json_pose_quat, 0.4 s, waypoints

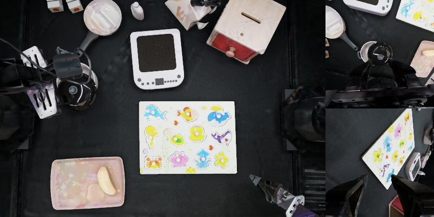R -165 -262 92, 40 60 -69, 36 59 72, 42. L 78 237 129, 8 -24 -97, -95 -33 0, 46. Camera -12 3 677, 7 -2 -100, 1 -100 2
{"right": {"position": [-0.165, -0.262, 0.092], "rotation": [0.117, 0.255, 0.883, 0.376], "gripper": 0.042}, "left": {"position": [0.078, 0.237, 0.129], "rotation": [0.075, 0.808, -0.576, 0.104], "gripper": 0.046}}

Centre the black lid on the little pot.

{"right": {"position": [-0.165, -0.261, 0.092]}, "left": {"position": [0.076, 0.237, 0.087], "rotation": [0.073, 0.812, -0.570, 0.104], "gripper": 0.047}}
